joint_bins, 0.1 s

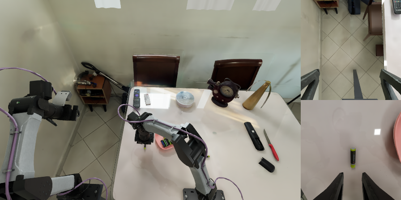R joints 50 120 92 -62 0 52, 256 -4 61, 1 0 -100, -3 -100 0, 26. L joints 12 74 90 -78 5 12, 277 356 305, 48 1 -88, -1 -100 -2, 90. Camera -109 -49 885, 64 2 -76, 4 -100 0

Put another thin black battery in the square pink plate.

128 128 128 128 128 128 75 128 128 128 128 128 128 255
